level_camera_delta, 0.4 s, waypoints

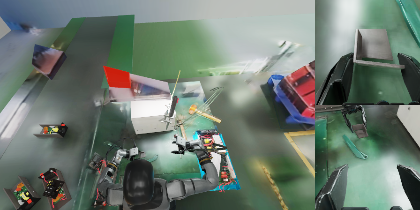R 84 896 354, -80 59 14, 18 1 98, 60. L -156 1058 357, 72 67 17, 17 7 -98, 51. Camera 1074, -2 78 62, 100 2 0

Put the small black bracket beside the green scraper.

R500500500500500500501 L497499504502499500458
